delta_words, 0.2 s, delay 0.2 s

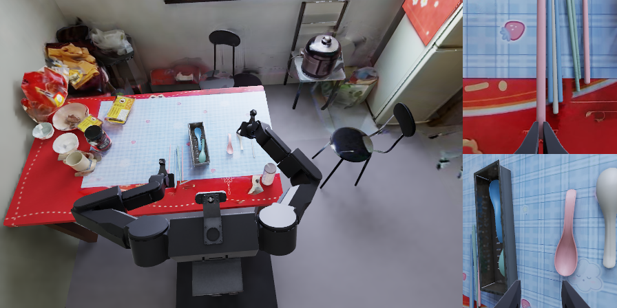R 35 1085 758, -55 74 38, 82 57 7, 29. L -333 1168 521, -2 91 41, 100 -1 7, 3. Camera 1259, -1 87 50, 100 1 0

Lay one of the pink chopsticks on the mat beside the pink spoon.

R right 3 away 1 tipaway 0 close 1 L left 2 up 1 near 1 tipaway 0 close 3
